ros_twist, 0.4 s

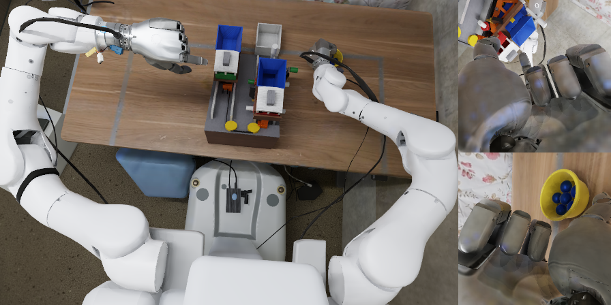R 698 -284 57, 37 -72 -58, -91 -40 -8, 92, tips -76 -109 235, -74 -220 235, -29 -143 139, -8 -144 134, 11 -149 126. L 457 158 389, 33 -44 -84, 17 -84 51, 35, tips -66 144 221, -65 190 222, -33 153 124, -12 156 120, 8 161 112. Camera 107 43 1037, 20 2 -98, 8 -100 0

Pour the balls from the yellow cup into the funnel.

right_twist: {linear: {x: 0.008, y: -0.006, z: -0.003}, angular: {x: -0.13, y: -0.01, z: 0.02}}
right_gripper: {position: 0.094}
right_thumb: {thumb_x: 0.000, thumb_y: 0.000, thumb_z: 0.000}
right_index: {index_x: 0.000, index_y: 0.000, index_z: 0.000}
right_middle: {middle_x: 0.000, middle_y: 0.000, middle_z: 0.000}
right_ring: {ring_x: 0.000, ring_y: 0.000, ring_z: 0.000}
right_little: {little_x: 0.000, little_y: 0.000, little_z: 0.000}
left_twist: {linear: {x: -0.003, y: 0.001, z: -0.045}, angular: {x: -0.02, y: 0.02, z: 0.01}}
left_gripper: {position: 0.038}
left_thumb: {thumb_x: 0.000, thumb_y: 0.000, thumb_z: 0.000}
left_index: {index_x: 0.000, index_y: 0.000, index_z: 0.000}
left_middle: {middle_x: 0.000, middle_y: 0.000, middle_z: 0.000}
left_ring: {ring_x: 0.000, ring_y: 0.000, ring_z: 0.000}
left_little: {little_x: 0.000, little_y: 0.000, little_z: 0.000}
